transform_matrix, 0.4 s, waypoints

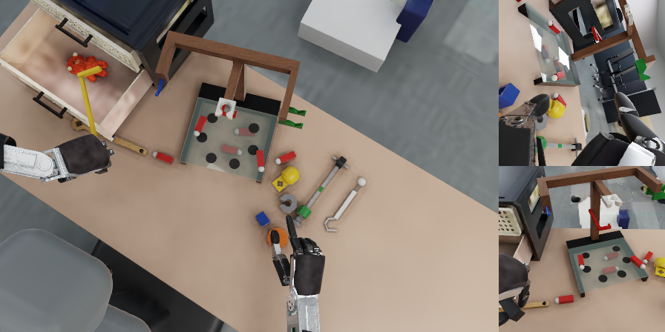R 340 -271 145, 76 62 -20, 40 -20 89, 68, tips 22 -2 163, 10 80 151, -2 34 79, -16 33 80, -26 24 71. L 304 127 168, 24 4 -97, 63 -77 12, 19, tips -23 27 160, -10 55 147, 2 34 81, 17 32 80, 27 23 72. Camera 226 -231 1097, 21 8 -97, 39 -92 1
right matrix: -0.512 0.402 0.759 0.340 0.760 -0.200 0.618 -0.271 0.401 0.894 -0.203 0.145; gripper: 0.068; thumb: 0.022 -0.002 0.163; index: 0.010 0.080 0.151; middle: -0.002 0.034 0.079; ring: -0.016 0.033 0.080; little: -0.026 0.024 0.071
left matrix: 0.738 0.632 0.236 0.304 0.643 -0.765 0.039 0.127 0.205 0.123 -0.971 0.168; gripper: 0.019; thumb: -0.023 0.027 0.160; index: -0.010 0.055 0.147; middle: 0.002 0.034 0.081; ring: 0.017 0.032 0.080; little: 0.027 0.023 0.072

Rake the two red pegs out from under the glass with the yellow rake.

right matrix: -0.513 0.401 0.759 0.341 0.760 -0.198 0.619 -0.271 0.398 0.895 -0.203 0.146; gripper: 0.073; index: 0.010 0.079 0.151
left matrix: 0.933 0.298 0.202 0.227 0.297 -0.954 0.031 0.062 0.202 0.031 -0.979 0.130; gripper: 0.000
